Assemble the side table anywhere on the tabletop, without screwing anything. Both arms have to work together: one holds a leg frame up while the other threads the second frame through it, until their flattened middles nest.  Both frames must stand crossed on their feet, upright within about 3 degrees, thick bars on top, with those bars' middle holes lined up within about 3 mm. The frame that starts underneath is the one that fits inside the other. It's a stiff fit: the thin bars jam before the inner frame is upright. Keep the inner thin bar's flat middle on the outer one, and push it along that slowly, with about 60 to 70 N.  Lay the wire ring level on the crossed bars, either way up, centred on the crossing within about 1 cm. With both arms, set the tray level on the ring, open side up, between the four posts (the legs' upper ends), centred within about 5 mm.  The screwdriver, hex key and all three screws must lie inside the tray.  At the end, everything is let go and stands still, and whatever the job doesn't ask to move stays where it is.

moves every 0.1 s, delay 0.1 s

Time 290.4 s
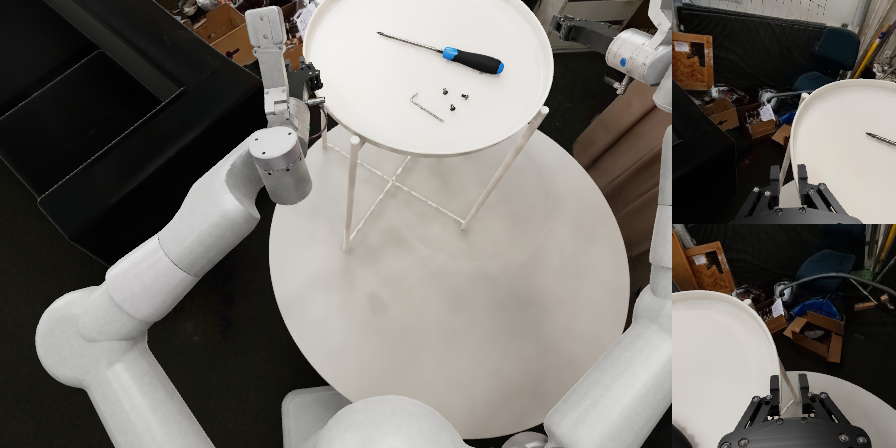C567 R602641402473542587596519521018e618648273 L484639375502531595598482504017e425646266

R532492482 L488499482509516502500
R530494484 L488500483509514502500
R520497490 L491503490505508501500
R509499496 L492503490505510501500
R503501499 L494500485508514502500
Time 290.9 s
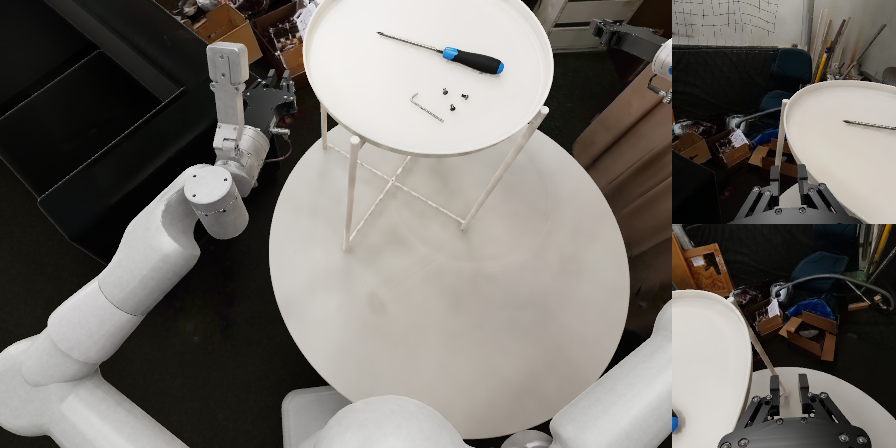C567 R613637395473541587596519521018e623647267 L479638367525516595596487477017e407653254

R502502499e501494496 L490503491505508501500
R501502500e501494496 L493503492505507501500
R504499500 L496502490506510502500
R502499500 L492504491505509501500
R500502500 L495503495502505500500
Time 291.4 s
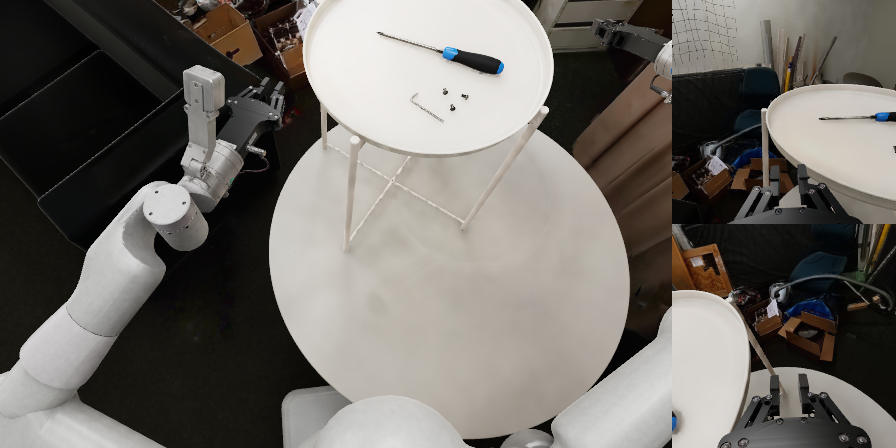C567 R614637395473541587596519520018e623646266 L477637362543506590590494458017e400657245

L496504496502504501500
L498503495503505501500
L495503496503504501500
L496503496503505501500
L496503496502505500500
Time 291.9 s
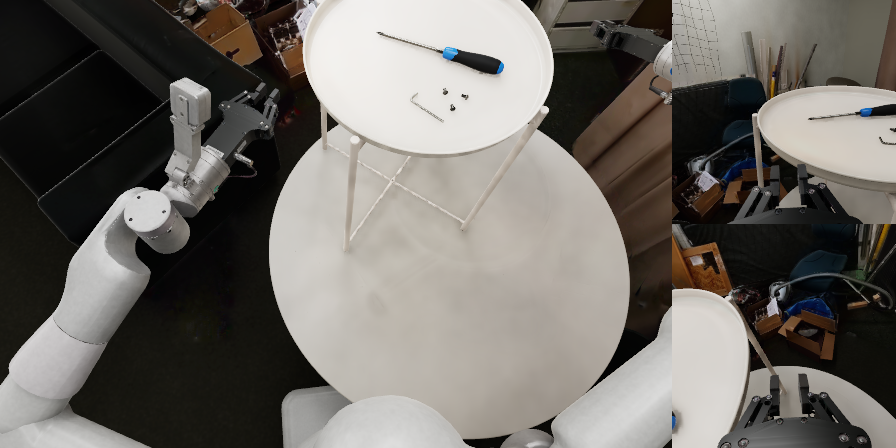C567 R614638395473542587596519520018e623645266 L475637359551502586586498449017e397659241

Re500494497 L495503497502504500500
Re500494497 L497503498
R502498499 L498503500
L500503500
R500502500 L500502500
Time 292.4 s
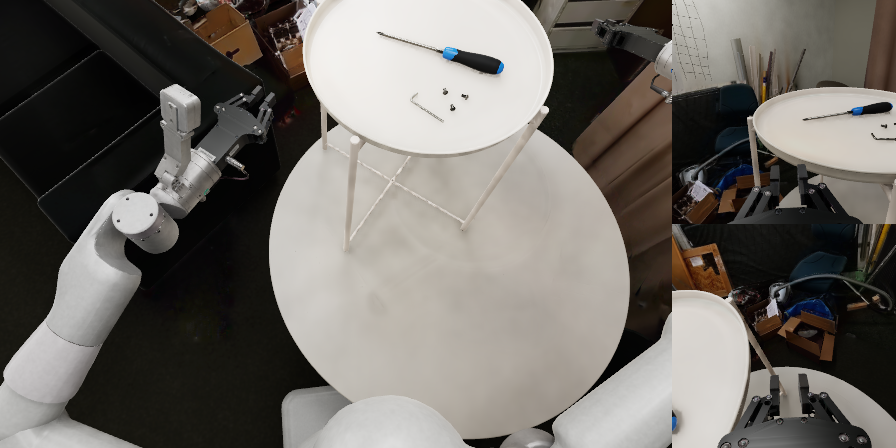C567 R614637395474541587596519520018e623644266 L474637358555499584584500445017e396660239

R500502500 L500502500
L500502500
L500502500
hold
hold
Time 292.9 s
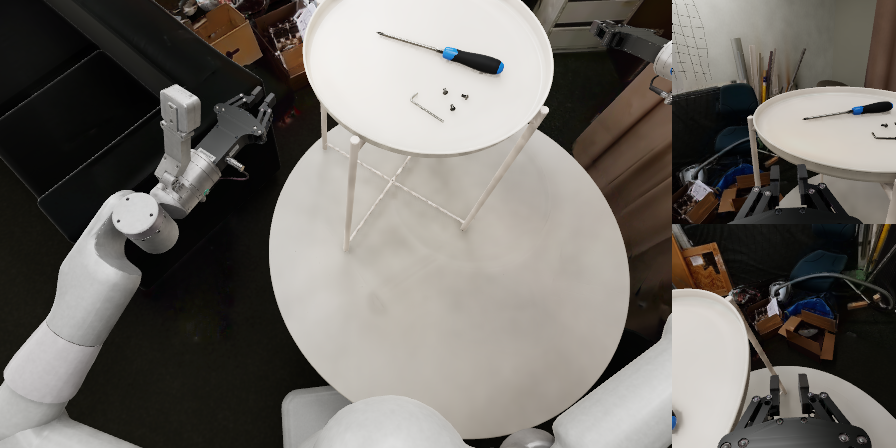C567 R614638395473542587596519520018e623644266 L474637358555499584584500445017e396660239

hold
hold
hold
hold
hold
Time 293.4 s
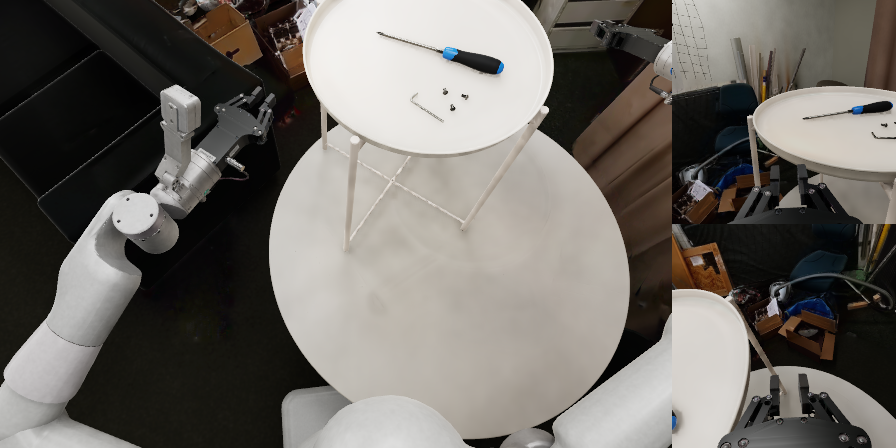C567 R614637395473542587596519520018e623644266 L474637358555500584584500445017e396661238

hold
hold
hold
hold
hold
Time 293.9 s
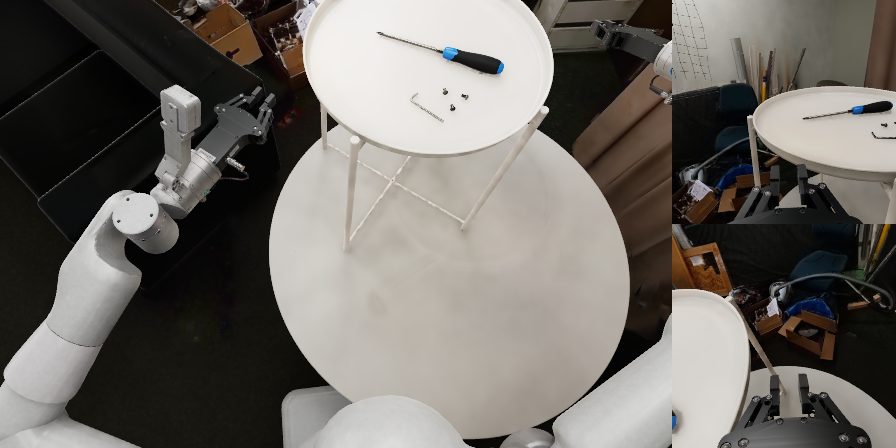C567 R614637395473542587596519520018e623644266 L474637358555500584584500445017e396661238

hold
hold
hold
hold
hold
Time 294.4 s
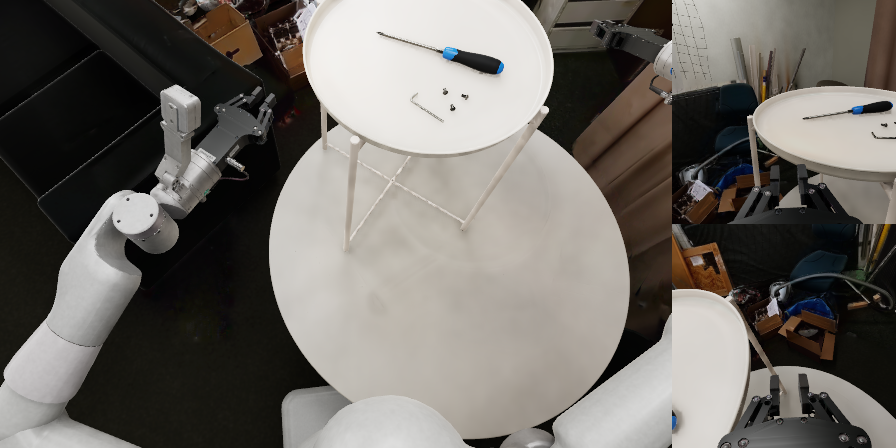C567 R614637395473542587596519520018e623644266 L474637358555500584584500445017e396661238

done
